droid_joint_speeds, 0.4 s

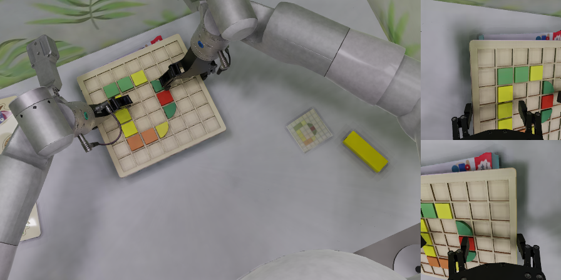R joints 56 24 -62 -69 142 51 -67, 489 -54 76, 5 31 -95, 0 -95 -31, 71. L joints -48 34 60 -87 -132 39 63, 478 107 79, 23 -28 -93, 8 -95 30, 71. Camera 145 40 1023, 22 -9 -97, -39 -92 0

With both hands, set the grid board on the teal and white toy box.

[0.07, -0.13, -0.03, 0.26, -0.10, 0.11, 0.11, 0.00, -0.02, -0.05, 0.00, 0.13, 0.04, 0.02, -0.06, 0.00]
